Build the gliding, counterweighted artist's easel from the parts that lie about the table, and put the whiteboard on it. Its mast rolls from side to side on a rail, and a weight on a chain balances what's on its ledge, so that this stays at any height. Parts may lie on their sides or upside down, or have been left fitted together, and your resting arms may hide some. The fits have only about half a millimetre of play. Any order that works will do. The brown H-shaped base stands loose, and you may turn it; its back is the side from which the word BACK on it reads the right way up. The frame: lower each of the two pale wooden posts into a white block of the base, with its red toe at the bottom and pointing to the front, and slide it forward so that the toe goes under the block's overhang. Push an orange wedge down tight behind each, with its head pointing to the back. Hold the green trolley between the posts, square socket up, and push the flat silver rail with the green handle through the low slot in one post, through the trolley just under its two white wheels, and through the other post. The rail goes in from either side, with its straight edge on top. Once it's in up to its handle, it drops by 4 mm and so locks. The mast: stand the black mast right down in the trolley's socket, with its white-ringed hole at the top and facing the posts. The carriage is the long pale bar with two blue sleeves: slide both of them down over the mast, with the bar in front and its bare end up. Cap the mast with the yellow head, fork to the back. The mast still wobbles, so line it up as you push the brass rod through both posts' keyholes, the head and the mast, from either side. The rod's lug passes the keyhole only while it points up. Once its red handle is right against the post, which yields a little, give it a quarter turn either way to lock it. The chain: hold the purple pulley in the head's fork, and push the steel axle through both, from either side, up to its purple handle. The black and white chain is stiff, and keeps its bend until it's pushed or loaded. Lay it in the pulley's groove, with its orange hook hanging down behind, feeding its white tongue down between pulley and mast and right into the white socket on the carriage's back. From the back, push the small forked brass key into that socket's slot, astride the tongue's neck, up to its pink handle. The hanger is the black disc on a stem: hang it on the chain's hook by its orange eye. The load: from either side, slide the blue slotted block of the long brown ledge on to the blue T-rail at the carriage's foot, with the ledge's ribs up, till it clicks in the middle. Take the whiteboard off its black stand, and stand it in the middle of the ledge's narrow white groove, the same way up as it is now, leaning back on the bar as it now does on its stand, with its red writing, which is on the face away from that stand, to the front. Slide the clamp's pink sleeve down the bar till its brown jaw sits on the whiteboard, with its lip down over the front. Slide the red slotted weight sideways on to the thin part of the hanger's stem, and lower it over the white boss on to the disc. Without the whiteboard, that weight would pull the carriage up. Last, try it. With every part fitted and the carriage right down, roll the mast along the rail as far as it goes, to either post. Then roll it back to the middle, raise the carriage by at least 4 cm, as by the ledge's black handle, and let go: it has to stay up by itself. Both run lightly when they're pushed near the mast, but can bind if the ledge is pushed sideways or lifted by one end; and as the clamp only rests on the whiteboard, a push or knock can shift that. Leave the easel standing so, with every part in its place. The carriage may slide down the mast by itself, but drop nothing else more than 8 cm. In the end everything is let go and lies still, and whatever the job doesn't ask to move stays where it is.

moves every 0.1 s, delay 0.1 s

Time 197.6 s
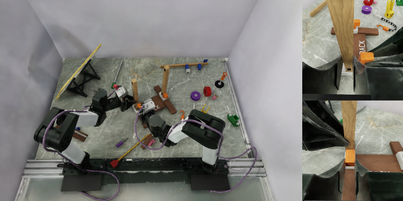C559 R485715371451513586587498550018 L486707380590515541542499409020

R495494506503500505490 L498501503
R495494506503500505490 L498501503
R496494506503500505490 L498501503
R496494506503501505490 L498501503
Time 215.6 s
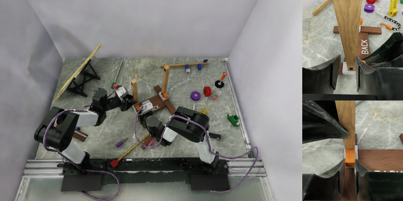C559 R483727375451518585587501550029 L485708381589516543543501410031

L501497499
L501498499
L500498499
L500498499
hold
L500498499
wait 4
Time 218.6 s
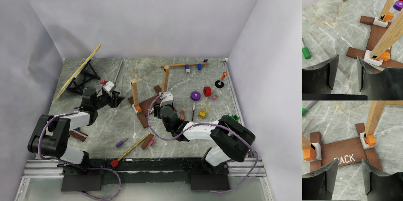C559 R514715377477534591597501524050 L465710391571524566569496427039

R555505498491516497500 L477522526493481504500
R544502498494514498500 L481519521494484504500
R544504495494514499500 L479518521494483504500
R545506493493514498500 L478518522494482504500
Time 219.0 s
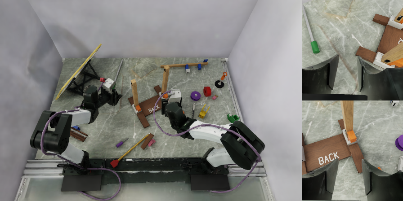C559 R526715378489541591599499512050 L460713397561529574578495437039

R554504494492517499500 L475521525494480504500
R543502494495514499500 L480520519494484504500
R542504492495514499500 L477521518494484504500
R542505490494514499500 L475521519495482504500
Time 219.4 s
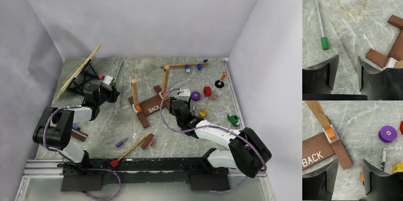C559 R538716378501546589600499500050 L455716402550534580586495449039

R550503490493517500500 L473522523495480505500
R554501489494519500500 L472527524495480505500
R552501487494519501500 L472528524495480505500
R546501487494517501500 L474527523496481505500
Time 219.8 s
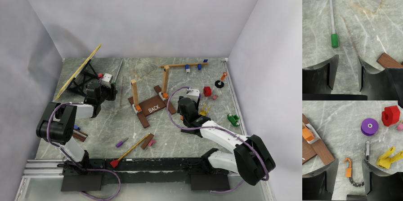C559 R553717376516553584599497483050 L449722409536539585593496462039

R547500486494519502500 L480526520498485504500
R546498486495519502500 L486524519500489503500
R540496488496517503500 L491521516501493502500
R540495488497518504500 L493512513502495501500
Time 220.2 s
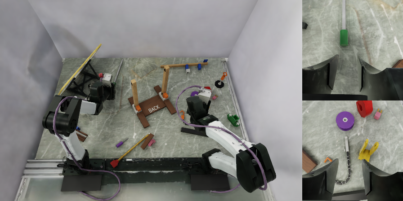C559 R568718373531558575594495465050 L445731413526544586596497472039

R541495487497519504500 L495503510504496501500
R535495489498516504500 L495498509504496501500
R535495488498517505500 L495498508504496501500
R536495487498518505500 L495500507503497501500
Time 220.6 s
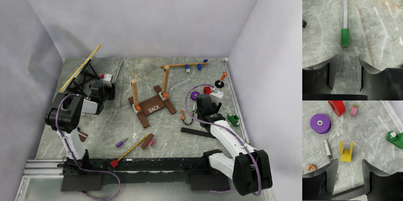C559 R581718369542563565586496449050 L445731414525544586596498473039

R530494490499516505500 L496501506503497501500
R532494489500517505500 L496501506503497501500
R534496487499518506500 L496501506503497501500
R530497489500516505500 L496502505502497501500
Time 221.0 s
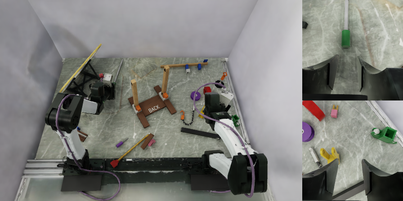C559 R592717366550567555575497434050 L445731414525543587596498473039

R532498487500517505500 L496502505502497501500
R530499486500517505500 L496502505502498501500
R527499487500515505500 L496503505502498501500
R527499489500515504500 L496503505502498501500
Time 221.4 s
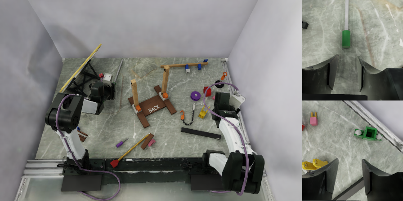C559 R603717361556570543562499421050 L445731415525543587596498473039

R521501492501511504500 L496502505502498501500
R521502493501511503500 L496503505502498501500
R519501494501510503500 L496502505502498501500
R512499498502506502500 L496502505502497501500
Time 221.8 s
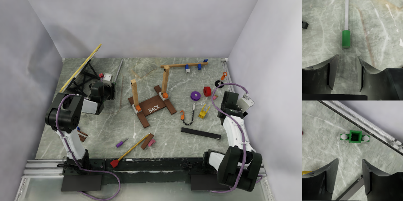C559 R610719358558573535553499415050 L445731415525543587596498473039

R510499502503504501500 L496503505502497501500
R509500503503503500500 L496502505502498501500
R510501504503503500500 L496502505
R511502505503502499500 L496502505502498501500
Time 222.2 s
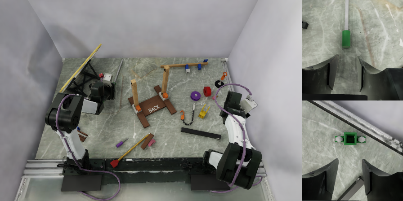C559 R612720357558575532550499413050 L445731415525543587596498473039

R512501507504502499500 L496502505502498501500
R512501507504502498500 L496502505502497501500
R510501506503501498500 L496502505502497501500
R507499505503500498500 L496502505502498501500
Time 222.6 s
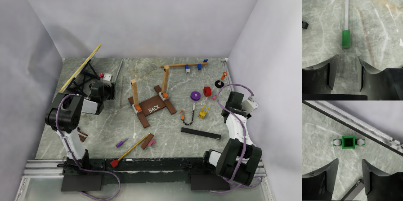C559 R614722358558575532548500412050 L445731415525543587596498473039

R505498504503500498500 L496502505
R505498503503500498500 L497502505
R504498503502500498500 L496503505502498501500
R504498503502500498500 L496503505502497501500
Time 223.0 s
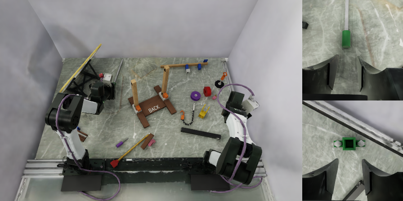C559 R614722359558575532548501412050 L445731415525543587596498473039

R504498502 L496502505502497501500
R504498502 L496503505502498501500
R504498502 L496502505
R504498502 L497503505
R504498502 L496503505502498501500
R504499502 L496502505502497501500
R503499501 L496502505502497501500
L496502505502498501500
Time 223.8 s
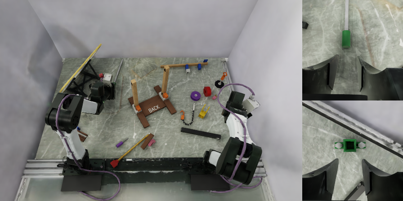C559 R615721359559574534548502412050 L445731415525543587596498473039

L496502505
R500502499 L496502505
R500502498 L496502505502498501500
R500502498 L496503505502497501500
R500502498 L496502504502498501500
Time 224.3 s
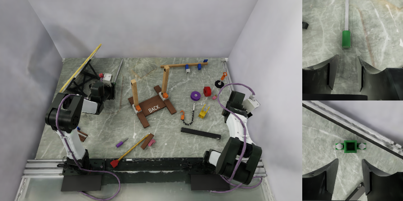C559 R615721360559573534548502412050 L445731415525543587596498474039

R500502498 L497502504
R500502498 L497502503
R500502498 L497502503
R500502498 L497502503
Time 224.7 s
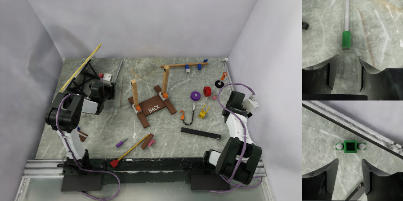C559 R615721360559573534548502412050 L445731415525542587596498474039

R500502498 L497503503
R500502498 L497503503
R500502498 L497503503
R500502498 L497503503
L497503503
L497502502
L497500502
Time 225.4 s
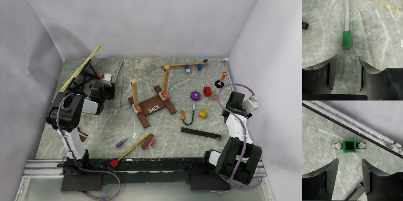C559 R615721359559574534548502412050 L444732415524542587597498474039

L498499502
hold
hold
hold
